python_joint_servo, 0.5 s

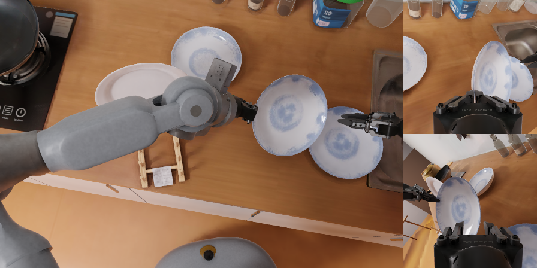R joints -18 -7 -49 92 95 -22 -59, 390 -367 166, 44 81 -39, 43 -57 -70, 40. L joints -25 -63 64 -103 -144 37 -41, 441 -152 198, 19 -55 -81, -65 -69 31, 4. Camera 152 27 1058, 28 -5 -96, -17 -99 0
right.servo_j([-0.318, -0.124, -0.862, 1.603, 1.665, -0.382, -1.028])
right.gripper.move(0.040)
left.servo_j([-0.445, -1.098, 1.110, -1.796, -2.506, 0.640, -0.717])
left.gripper.move(0.004)

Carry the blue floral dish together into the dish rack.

right.servo_j([-0.309, 0.007, -0.840, 1.499, 1.614, -0.462, -1.070])
left.servo_j([-0.521, -1.105, 1.196, -1.795, -2.522, 0.601, -0.652])
left.gripper.move(0.000)
